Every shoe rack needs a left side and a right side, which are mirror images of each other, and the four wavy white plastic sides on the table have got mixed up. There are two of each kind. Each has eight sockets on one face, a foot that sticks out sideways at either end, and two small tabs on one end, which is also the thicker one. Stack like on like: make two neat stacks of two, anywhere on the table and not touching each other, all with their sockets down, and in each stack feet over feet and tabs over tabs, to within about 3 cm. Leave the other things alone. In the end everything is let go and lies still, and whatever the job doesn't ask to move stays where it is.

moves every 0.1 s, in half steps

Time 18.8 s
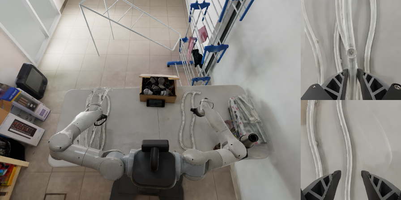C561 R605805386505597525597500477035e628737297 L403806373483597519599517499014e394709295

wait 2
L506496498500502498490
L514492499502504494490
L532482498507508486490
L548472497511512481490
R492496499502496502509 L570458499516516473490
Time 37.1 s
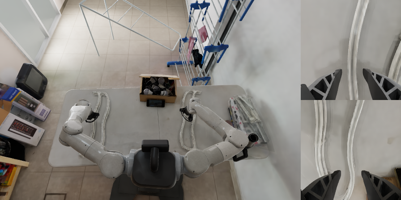C561 R583798388503597525400501507036e627722307 L387821377500600504599500510035e402711313

L500502496
hold
hold
L500490498
L500476498
L500444498e501458490
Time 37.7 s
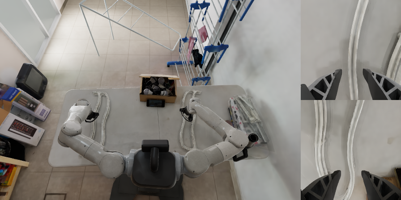C561 R583798388503597525400501507036e627722307 L387818376500600504599500511035e401709311

L500420498e501444482
L502406502
L504408502
L502434500
L502460502e512462501
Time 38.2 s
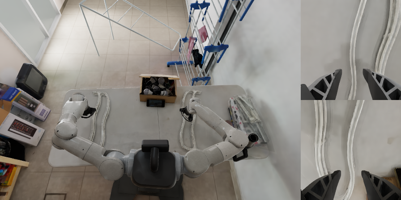C561 R583798388503597525400501507036e627722307 L387799377500600505599500511035e400699306

L502484498e512476507
L500492502
hold
hold
hold
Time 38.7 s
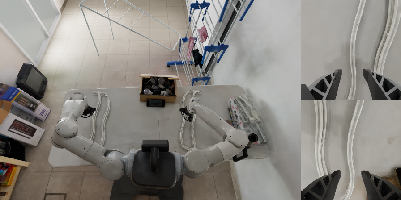C561 R583798388503597525400501507036e627722307 L387797376500600504599500510035e402696306

hold
hold
hold
hold
hold
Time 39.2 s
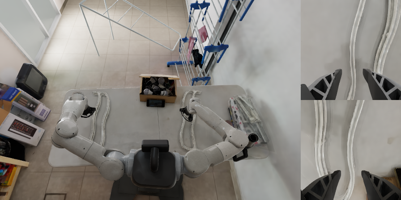C561 R583798388503597525400501507036e627722307 L387797377500600504599500510035e402696307

hold
hold
hold
hold
hold
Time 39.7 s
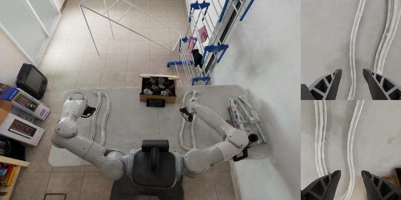C561 R583798388503597525400501507036e627722307 L387797377500600504599500510035e402696307

done
